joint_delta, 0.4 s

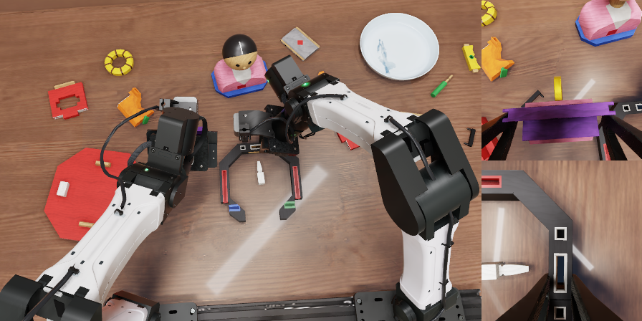R joints 27 122 81 -41 -23 -61, 350 -3 18, -1 40 -92, 100 -1 -2, 20. L joints -21 79 41 -13 -11 -11, 342 153 104, 64 -6 -76, -10 -99 -1, 80. Camera 30 52 850, 33 0 -94, -6 -100 -2

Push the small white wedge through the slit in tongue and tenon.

R481550585461494453495 L500500500500500500460
